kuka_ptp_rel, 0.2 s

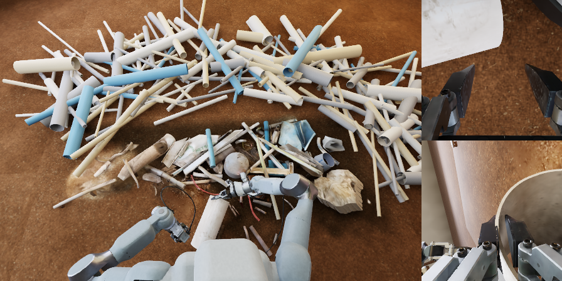R joints 12 65 -117 66 140 -25 -50, 380 5 187, -16 89 -43, 2 -43 -90, 10. L joints 58 -30 16 -118 26 2 73, 176 171 182, -23 -26 -94, -75 66 0, 52. Camera 72 42 1576, 45 -3 -89, -5 -100 1

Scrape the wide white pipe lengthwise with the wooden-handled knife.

R: PTP_REL {A1 11.80, A2 -5.23, A3 0.80, A4 15.32, A5 -5.02, A6 6.40, A7 10.99}
R: GRIP(0.0)
L: PTP_REL {A1 -6.00, A2 -0.79, A3 6.08, A4 0.13, A5 0.96, A6 -5.15, A7 2.75}
L: GRIP(51.0)
